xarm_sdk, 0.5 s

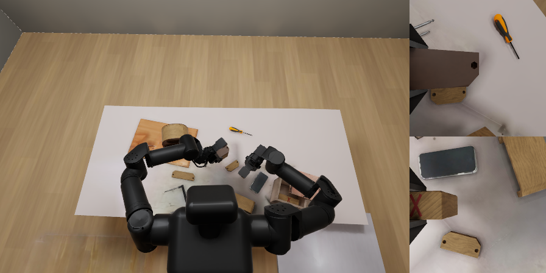R 344 -244 163, 0 1 -100, 67 74 0, 33. L 405 -50 180, 27 -42 -87, -83 -55 0, 44. Camera 6 3 1375, 40 2 -92, 1 -100 -2
right.set_servo_cartesian([344.1, -243.9, 162.9, 179.8, -0.6, 137.7])
right.set_gripper_position(266)
left.set_servo_cartesian([405.0, -50.4, 179.9, 179.8, -30.1, -56.4])
left.set_gripper_position(350)

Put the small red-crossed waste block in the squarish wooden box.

right.set_servo_cartesian([292.3, -350.3, 206.7, 180.1, -0.2, 149.5])
right.set_gripper_position(155)
left.set_servo_cartesian([421.1, -100.2, 106.5, 179.9, -30.0, -56.2])
left.set_gripper_position(236)
